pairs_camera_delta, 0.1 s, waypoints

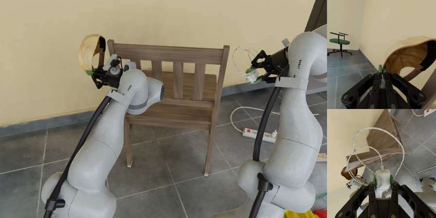R 359 -137 976, -51 27 81, 65 74 17, 45. L -320 -163 1064, -92 -28 26, 38 -79 48, 8. Camera 1324, -1 -78 -63

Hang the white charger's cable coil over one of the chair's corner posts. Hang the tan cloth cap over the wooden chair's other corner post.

R: position x=-19 y=-44 z=+18 rotation rx=+1.2 ry=+1.6 rz=-0.6 grip=-40 | L: position x=+3 y=-14 z=+10 rotation rx=+1.6 ry=+0.6 rz=+2.2 grip=-8
